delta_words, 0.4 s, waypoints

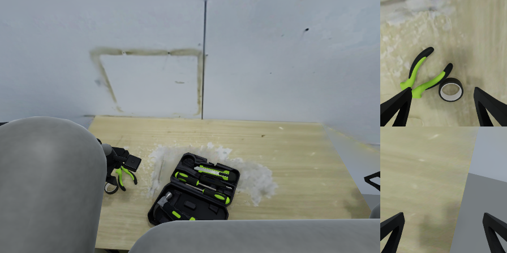R 594 551 296, -10 82 57, 98 -1 17, 89. L -263 594 341, 11 99 -3, -24 0 -97, 70. Base. Camera 699, -1 72 69, 100 2 0

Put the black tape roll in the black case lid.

R right 0 L left 57 down 11 near 3 tipaway 1 ccw 2 tipleft 4 open 1 B500500500
